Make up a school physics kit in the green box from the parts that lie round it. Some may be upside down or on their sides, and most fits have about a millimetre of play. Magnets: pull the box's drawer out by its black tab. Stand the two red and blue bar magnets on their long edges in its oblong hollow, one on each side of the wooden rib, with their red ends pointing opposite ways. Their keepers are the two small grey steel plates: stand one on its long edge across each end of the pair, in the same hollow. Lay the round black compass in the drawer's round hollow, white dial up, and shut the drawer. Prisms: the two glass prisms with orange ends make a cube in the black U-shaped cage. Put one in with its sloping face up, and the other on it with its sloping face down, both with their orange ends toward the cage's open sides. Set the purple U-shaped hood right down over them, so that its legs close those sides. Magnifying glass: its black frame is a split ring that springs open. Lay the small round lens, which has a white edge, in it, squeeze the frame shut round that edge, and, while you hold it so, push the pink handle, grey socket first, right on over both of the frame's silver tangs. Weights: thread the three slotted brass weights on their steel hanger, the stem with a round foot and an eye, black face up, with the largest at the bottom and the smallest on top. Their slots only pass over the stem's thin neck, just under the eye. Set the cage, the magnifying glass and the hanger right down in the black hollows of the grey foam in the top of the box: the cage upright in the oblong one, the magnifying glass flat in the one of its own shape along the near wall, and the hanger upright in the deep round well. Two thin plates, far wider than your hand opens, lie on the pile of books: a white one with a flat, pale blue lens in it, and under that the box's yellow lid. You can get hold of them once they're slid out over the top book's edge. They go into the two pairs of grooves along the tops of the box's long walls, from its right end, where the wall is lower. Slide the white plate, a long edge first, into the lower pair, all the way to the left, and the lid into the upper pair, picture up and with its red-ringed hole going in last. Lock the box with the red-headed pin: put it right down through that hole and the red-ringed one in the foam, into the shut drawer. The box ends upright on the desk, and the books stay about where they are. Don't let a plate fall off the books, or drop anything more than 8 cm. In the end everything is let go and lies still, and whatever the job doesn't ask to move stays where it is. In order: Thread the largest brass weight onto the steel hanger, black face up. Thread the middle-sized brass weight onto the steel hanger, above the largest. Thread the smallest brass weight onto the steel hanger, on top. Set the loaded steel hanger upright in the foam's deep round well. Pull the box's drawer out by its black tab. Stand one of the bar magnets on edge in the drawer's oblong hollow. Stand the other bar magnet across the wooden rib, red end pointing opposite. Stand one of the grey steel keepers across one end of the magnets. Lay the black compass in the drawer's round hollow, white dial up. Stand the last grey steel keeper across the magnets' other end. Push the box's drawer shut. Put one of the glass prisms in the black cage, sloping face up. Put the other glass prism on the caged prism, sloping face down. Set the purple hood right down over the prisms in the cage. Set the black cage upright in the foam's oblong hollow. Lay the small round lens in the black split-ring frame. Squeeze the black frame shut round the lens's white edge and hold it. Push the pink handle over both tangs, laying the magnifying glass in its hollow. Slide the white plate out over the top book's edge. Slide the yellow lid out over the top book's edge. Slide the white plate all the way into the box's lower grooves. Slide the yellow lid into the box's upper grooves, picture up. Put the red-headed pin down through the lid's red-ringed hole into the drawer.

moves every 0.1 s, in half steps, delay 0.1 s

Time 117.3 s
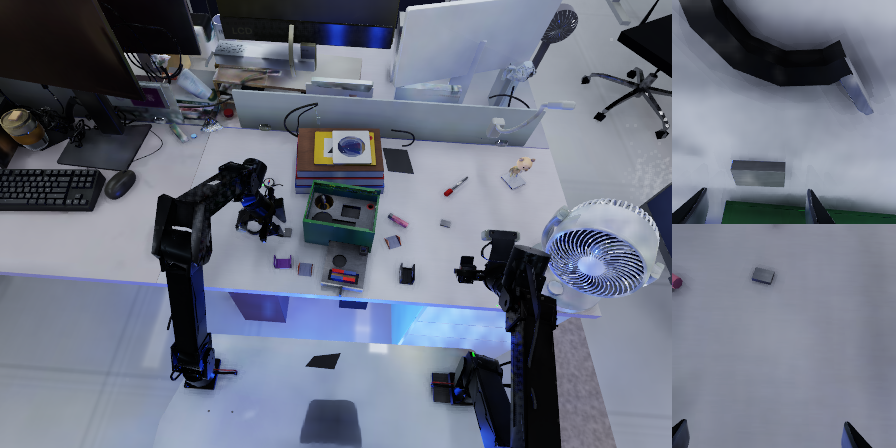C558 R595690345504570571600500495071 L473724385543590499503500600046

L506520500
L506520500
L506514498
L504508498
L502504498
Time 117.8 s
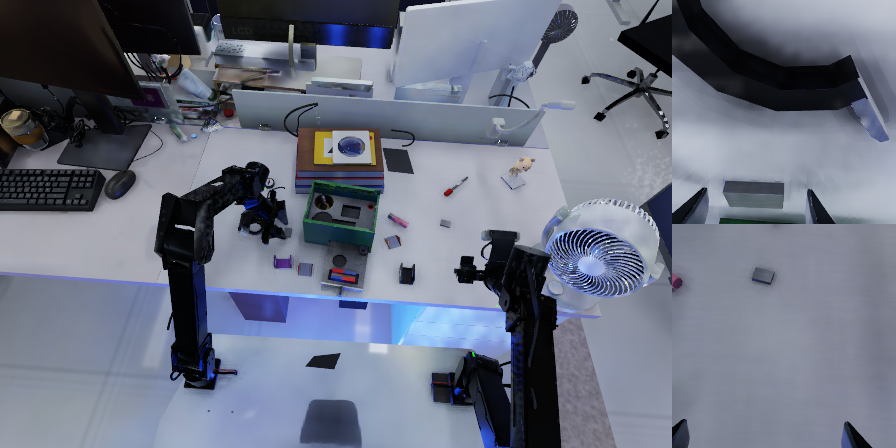C558 R595690345504570571600500495071 L474727385543590499503500600046

L502504498
L500504498
L500502500500502500489
L500502500500502500489
L500502500500500500494
hold
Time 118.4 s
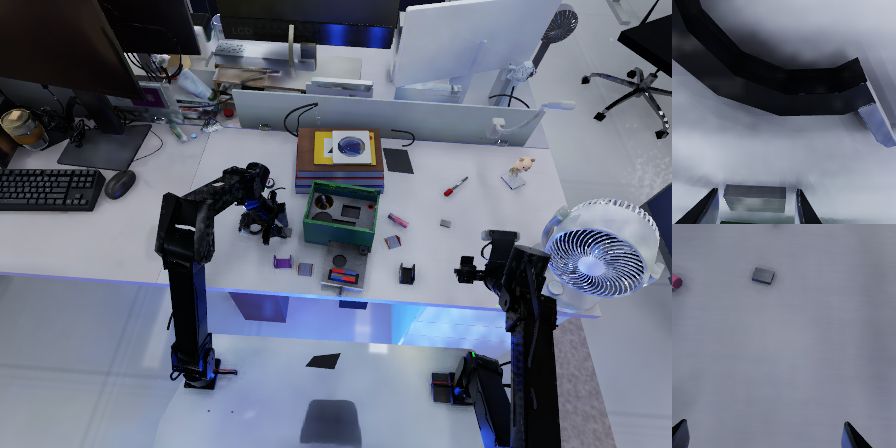C558 R595690345504570571600500495071 L474727384543590498504500600036

hold
hold
L500500500500500500484
L500500500500500500484
L500500500500500500491
L500500500500500500492
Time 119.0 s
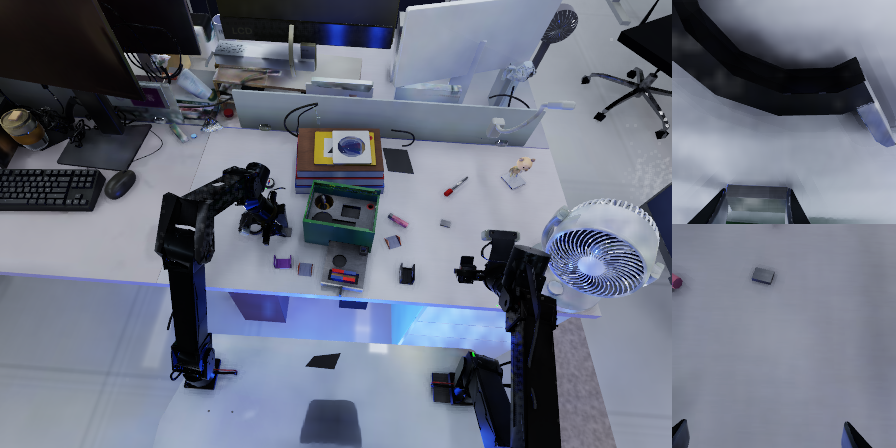C558 R595690345504570571600500495071 L474727384543590498504500600028

L500500500500500500492
L500500500500500500492
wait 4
L500470494504506500490
L501440488508512498490
L503438478514524493490
L505454474520534491490
L504474466520538491490
L504478466522540491490
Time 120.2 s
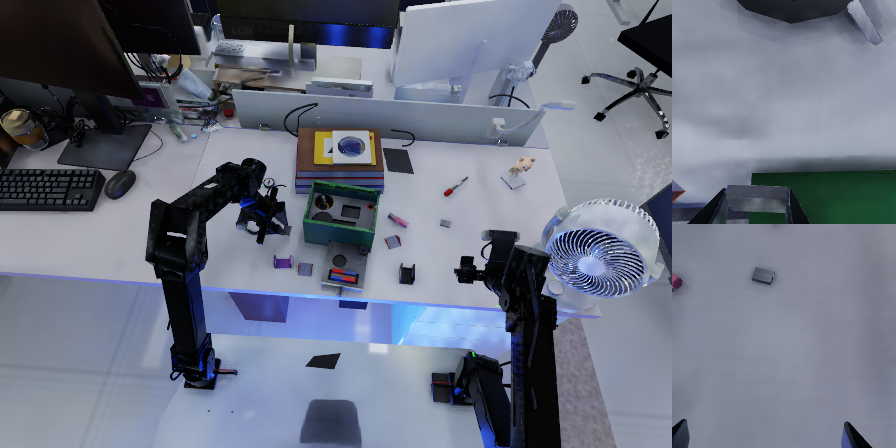C558 R595690345504570571600500495071 L474718380546589499519492598027

L509478472523540489490
L509478476525540489490
L509480478525540489490
L509482478527538489490
L511482479527538489490
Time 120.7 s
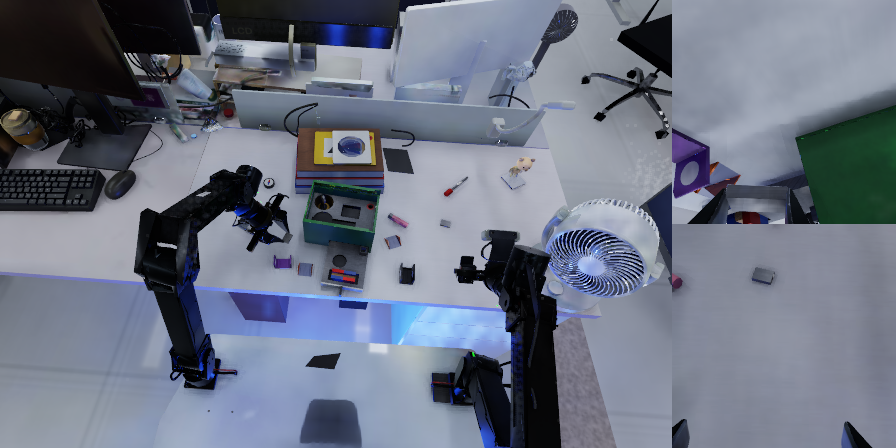C558 R595690345504570571600500495071 L476715372553585498548472583027

L511484481527538489490
L513484483527538487490
L513484481527538487490
L515484481529538488490
L515486483531538488490
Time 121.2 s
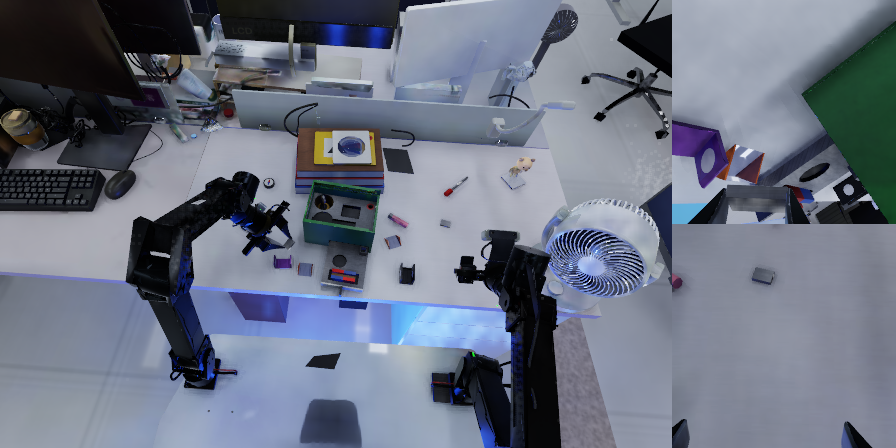C558 R595690345504570571600500495071 L478713367559581498564455563027

L515486485531536488490
L515486483529536486490
L515486485531536486490
L517488485531536486490
L517488485531536488490
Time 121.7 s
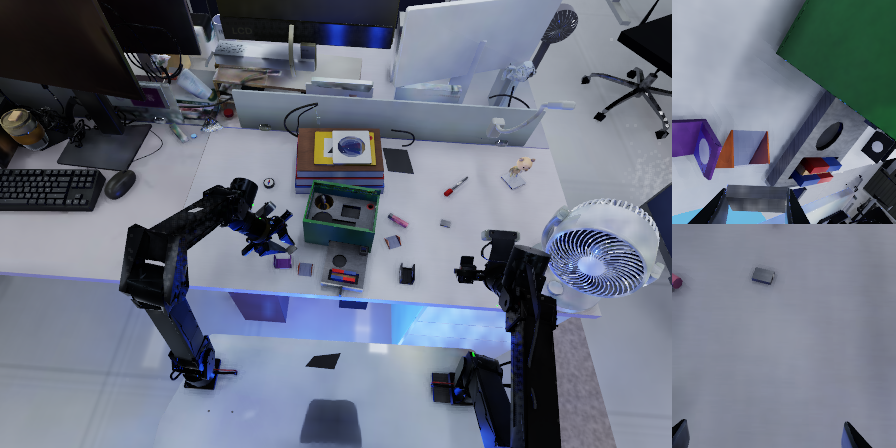C558 R595690345504570571600500495071 L480711363564576498573440533027

L519488485531536486490
L517488485533536486490
L519488487533536486490
L519488487533534486490
L519488487535534486490
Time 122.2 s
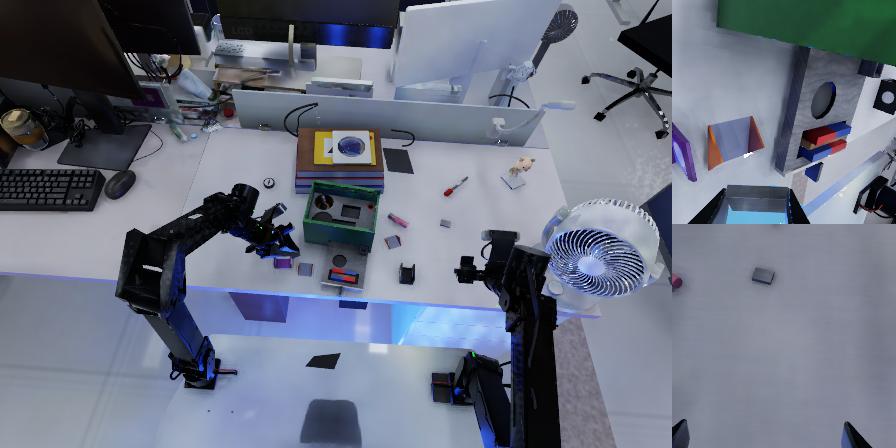C558 R595690345504570571600500495071 L484710358570571496571430496027

L519488487535534486490
L519488489535534484490
L519490489535532484490
L519490489535532484490
L522488491535532484490
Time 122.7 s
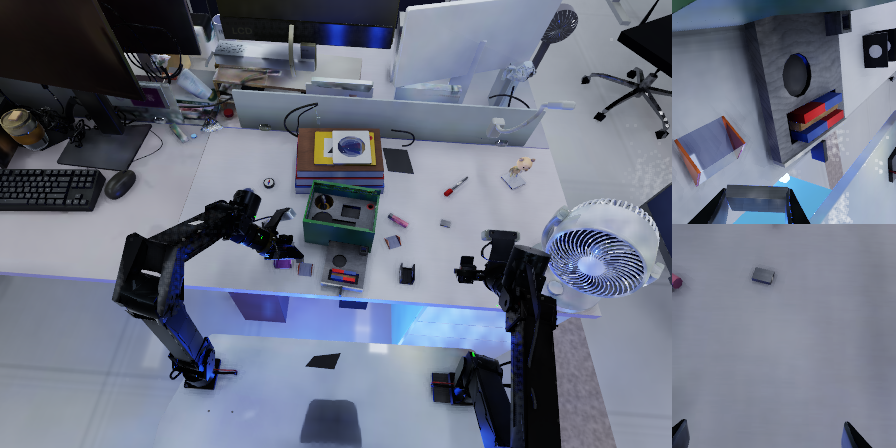C558 R595690345504570571600500495071 L487710355575566495561429465027

L522488491535532484490
L522490491537532484490
L522490491537532484490
L524490491537530484490
L524492491537530482490
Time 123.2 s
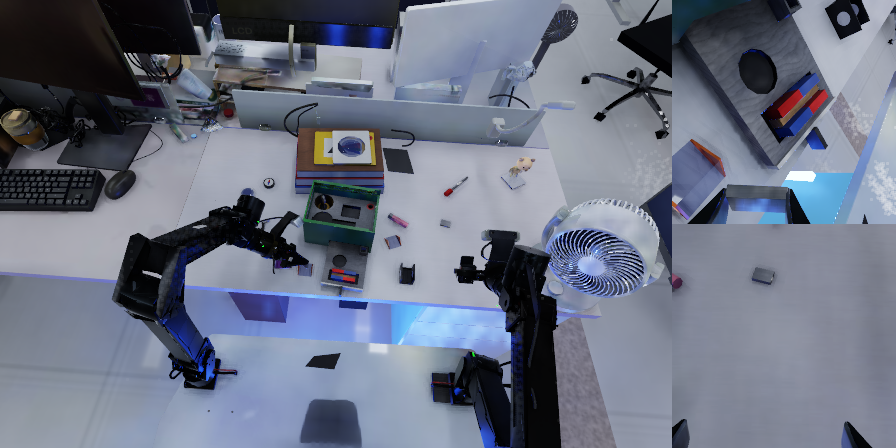C558 R595690345504570571600500495071 L490710352579561493543437436027

L524492493537530482490
L524492495539530482490
L524494493537530482490
L524496493537528482490
L526498495537528482490
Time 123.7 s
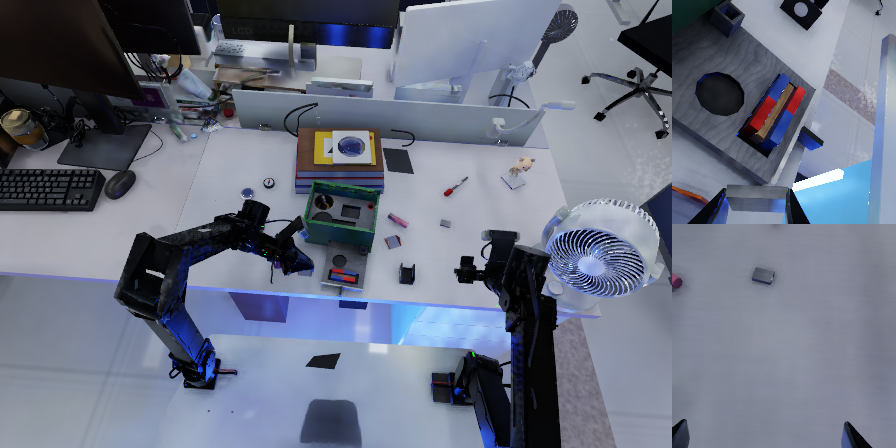C558 R595690345504570571600500495071 L495710350583555491521454414027

L528498499537528482490
L528500499539528482490
L526500499539526482490
L528502499539526480490
L528500501535526482490
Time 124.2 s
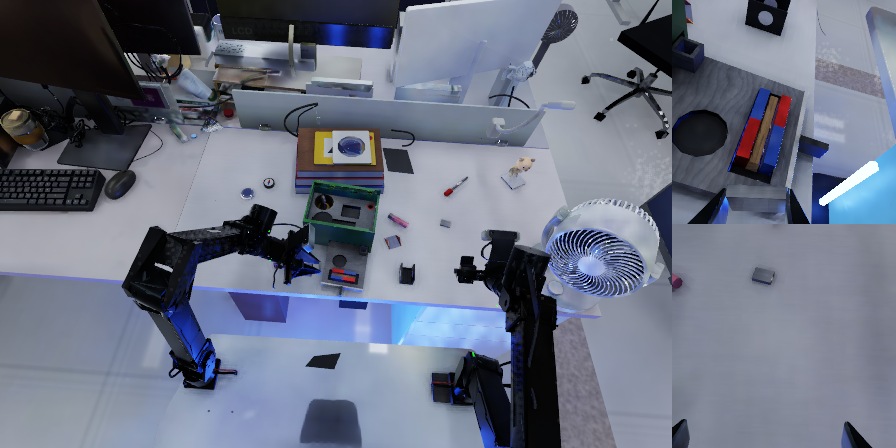C558 R595690345504570571600500495071 L500713349586549488499478402027

L520496501525518487490
L512498501517512489490
L510500501513510489490
L510506499510510491490
L512506497510508491490
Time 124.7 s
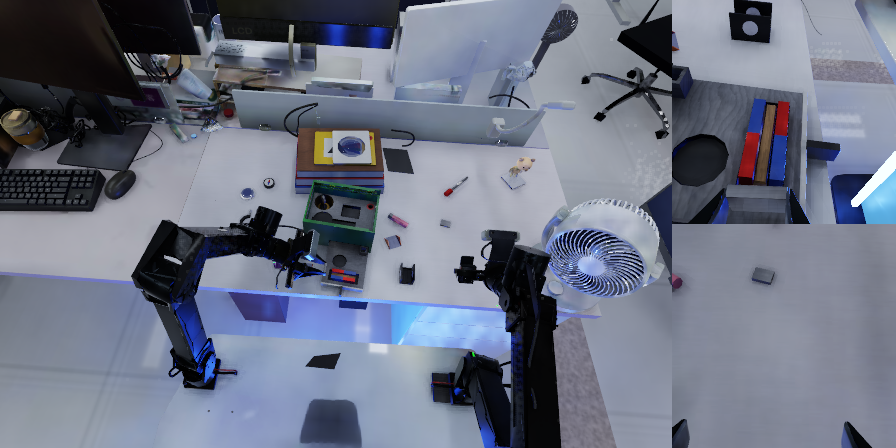C558 R595690345504570571600500495071 L502715349588546486488493401027

L512504499512508491490
L510500499510506491490
L506496500506506492490
L504492498502504494490
L504490498502504494490
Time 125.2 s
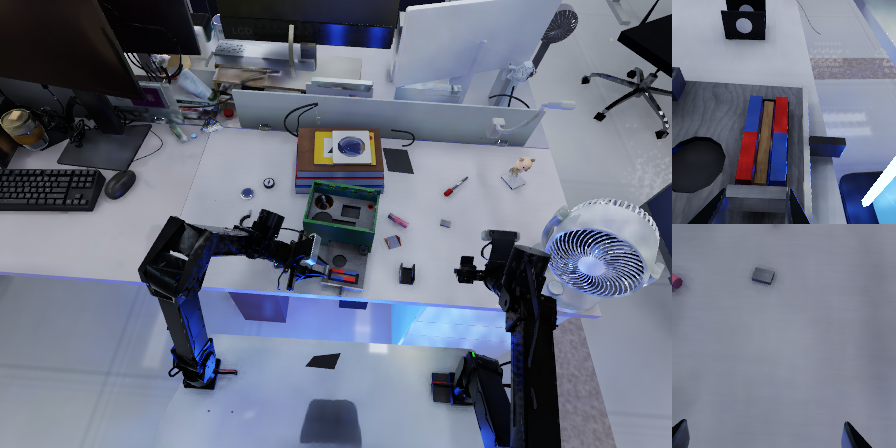C558 R595690345504570571600500495071 L504718349588545485484499401027

L504490500502502494490
L504490500
L504492500
L502496500
hold
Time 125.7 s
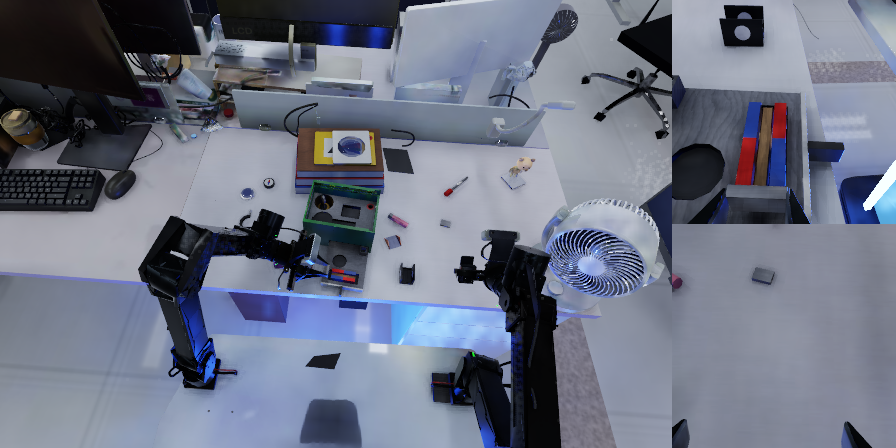C558 R595690345504570571600500495071 L504717349589543485483500401027

hold
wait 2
L500506500
L500512500
L502516500500500502490
L502518500
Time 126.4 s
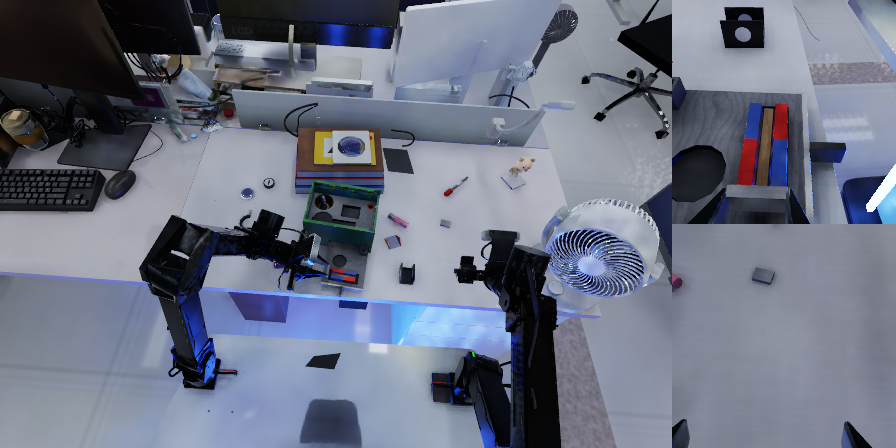C558 R595690345504570571600500495071 L504718349589542485483500401027

L504512502
L506510500
L508508500
L508508500
L504508502
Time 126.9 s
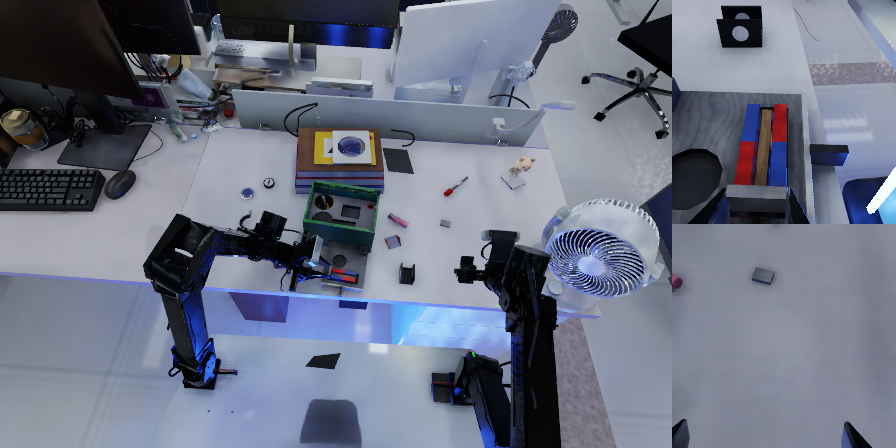C558 R595690345504570571600500495071 L506718349589542484482501402027

L500508502
L498510502
L500508502
L500512502
L500516502
L500500500500500500490
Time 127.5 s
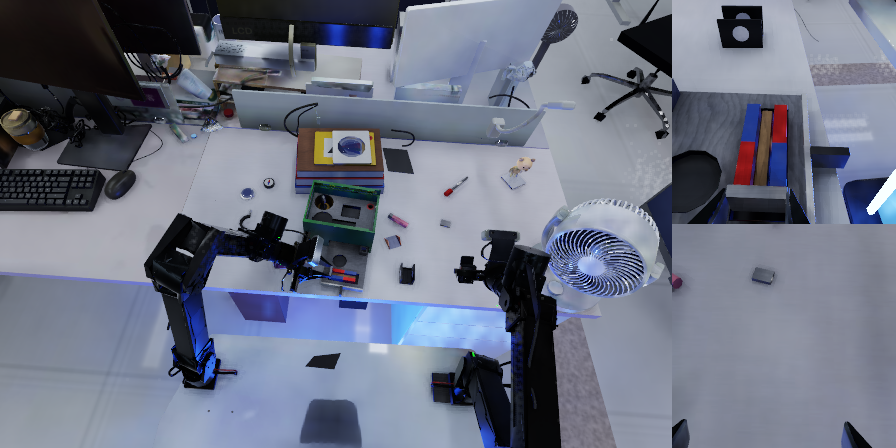C558 R595690345504570571600500495071 L506718349590541484482501402027

L500500500
hold
hold
L496498500
L492492500
L490488501500500504490
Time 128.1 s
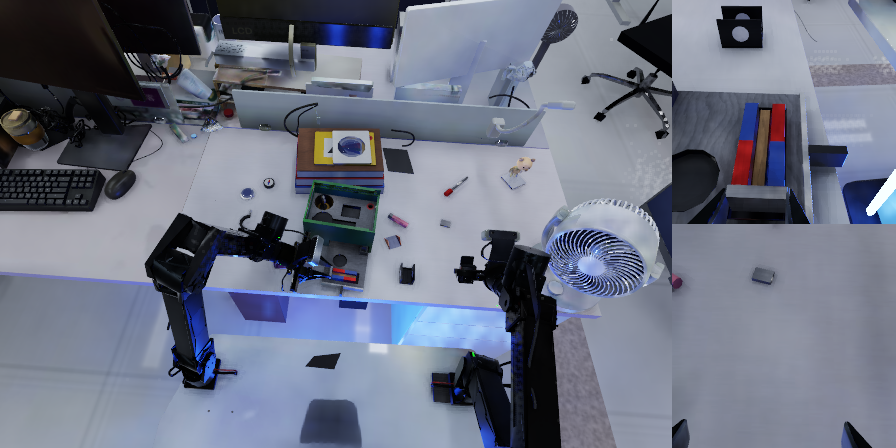C558 R595690345504570571600500495071 L506719349589542484482500402027

L490484503502500504490
L488490505
L486496505
L490500505
L494498504
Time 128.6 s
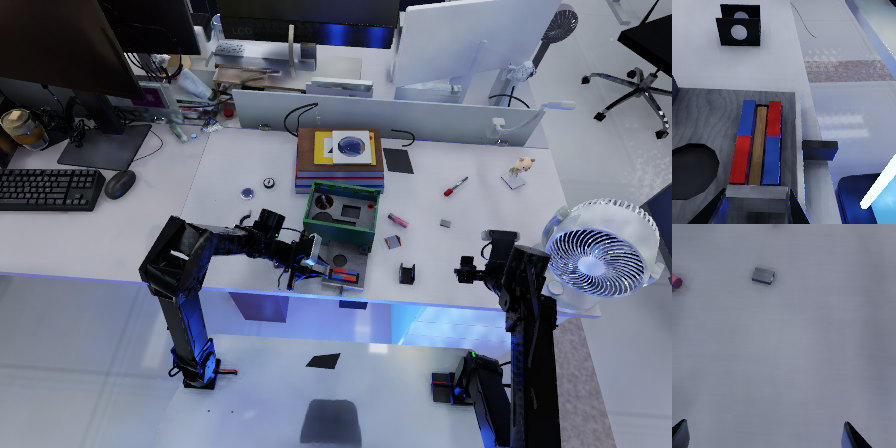C558 R595690345504570571600500495071 L504717349589544484482499402027

L498496504
L498496502
L500496502
L500496502
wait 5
L498504502
L494508506500498498490
L494510504
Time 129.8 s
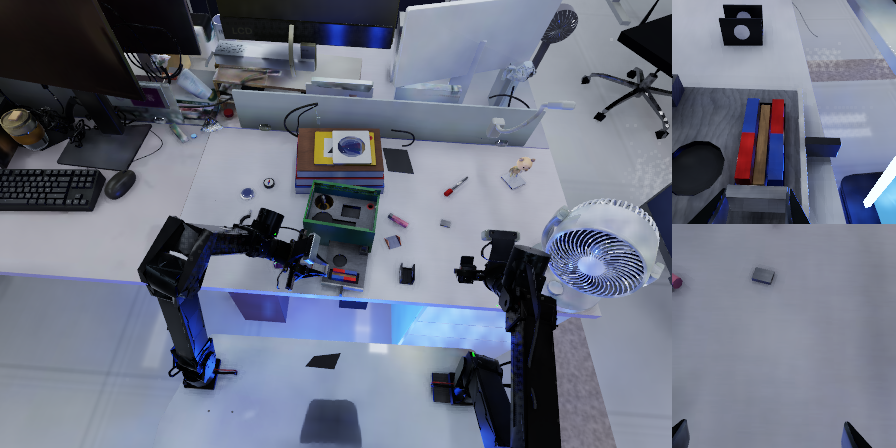C558 R595690345504570571600500495071 L503717350589544485483500401027

L498506500
L502504496
L504508496
L506514498500500496490
L508512496
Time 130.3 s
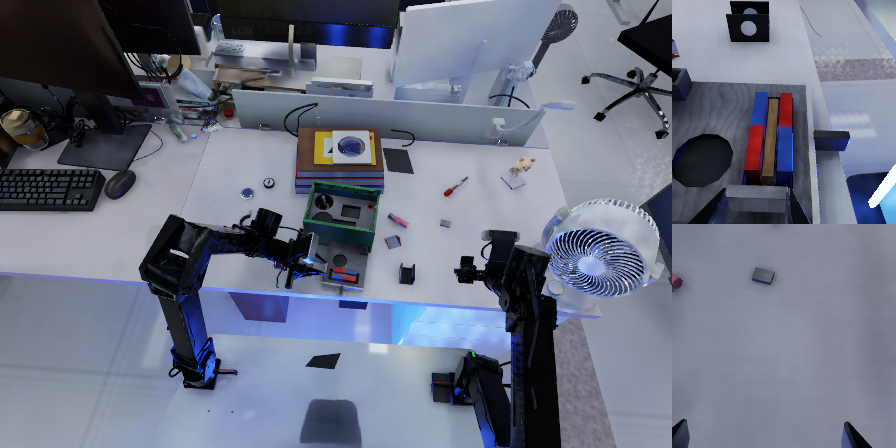C558 R595690345504570571600500495071 L503718351589543486484502401027

L510506495
L512502495
L512504495
L510506495
L510506495
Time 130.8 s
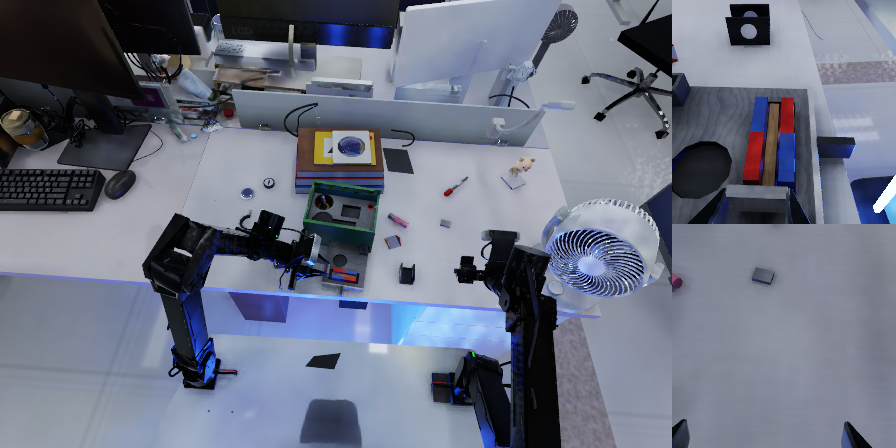C558 R595690345504570571600500495071 L505718350590542486484503401027

L506506496
L502506496
L500508498
L500508498
L500512498
L500516498
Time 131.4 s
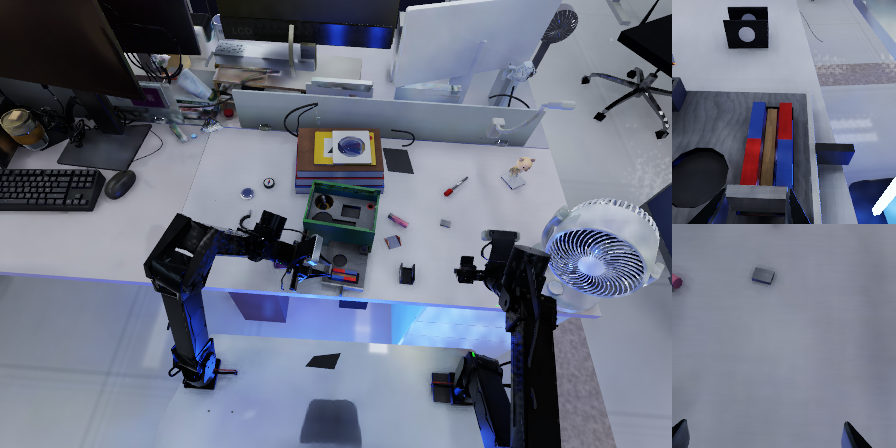C558 R595690345504570571600500495071 L506719350590542486484502401027

L500518498
L500520500
L500518500
L500514500
L498510500
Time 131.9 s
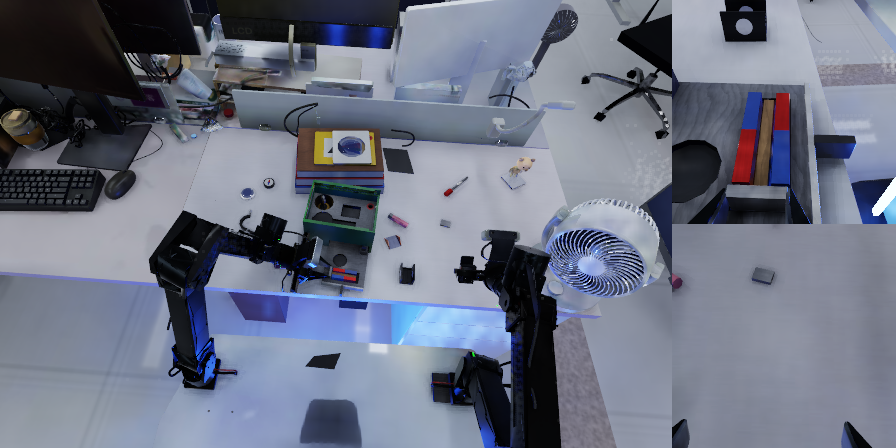C558 R595690345504570571600500495071 L506721350590541485483502401027

L498508500
L498508500
L498506500
L498506500
L498506500
hold
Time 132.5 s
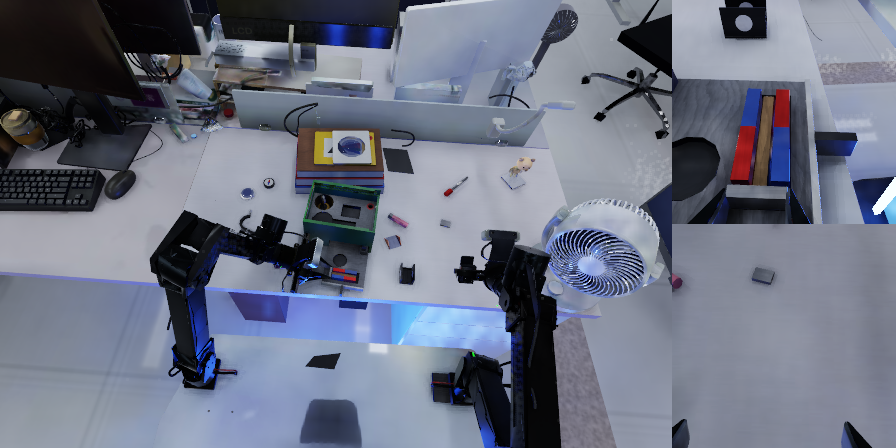C558 R595690345504570571600500495071 L506722350590541486483502401027

hold
hold
L500502500498500500514
L500502500498500500509
hold
hold
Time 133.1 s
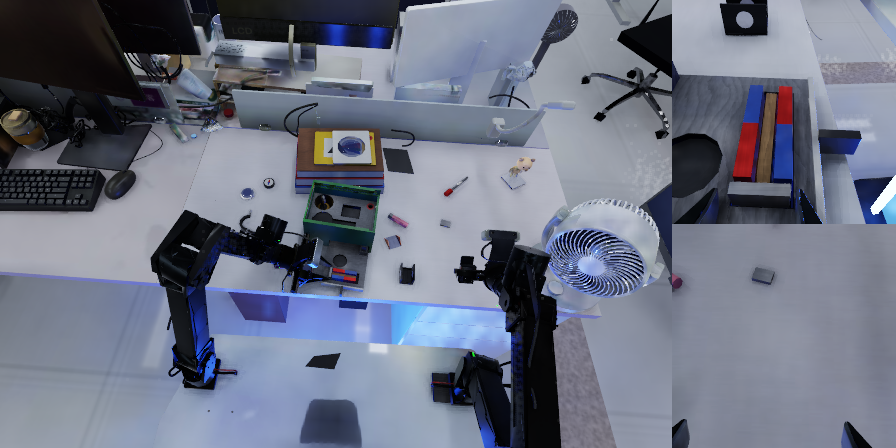C558 R595690345504570571600500495071 L506722350590542486484501401036

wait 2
L480474503500498500500
L460448508500496502500
L445442521498488506500
L443452529497482510500
L455472522497482510500
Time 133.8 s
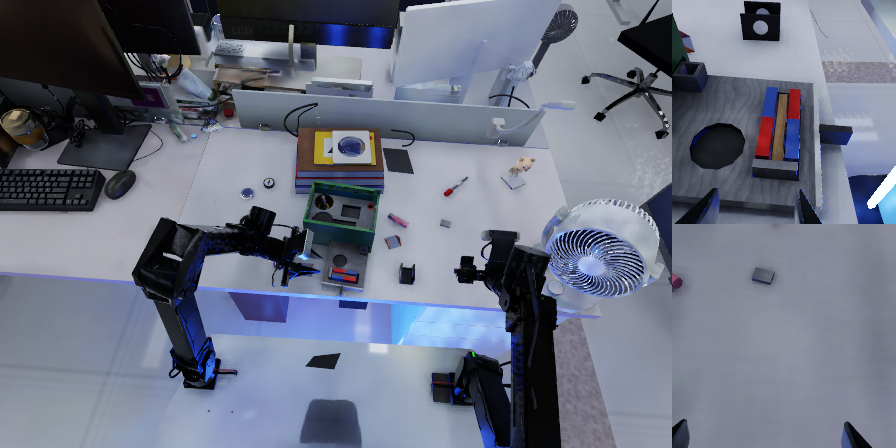C558 R595690345504570571600500495071 L497714353589546492492498400036

L458478530497480512506
L452480545495474514506
L464484538495480510500
L466488542495480510500
L461488550495476514500
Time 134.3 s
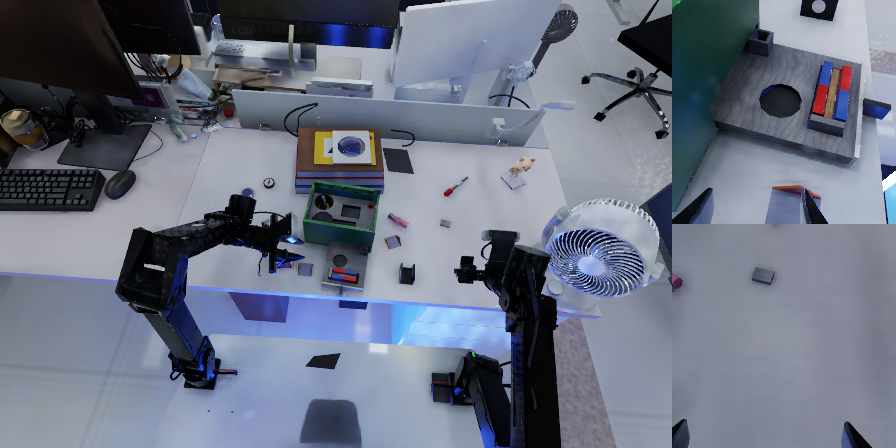C558 R595690345504570571600500495071 L488711361584554503507495400041

L466490544497478512500
L466492546497478510500
L463492556495476512500
L467492552497480510500
L469498552495478510508
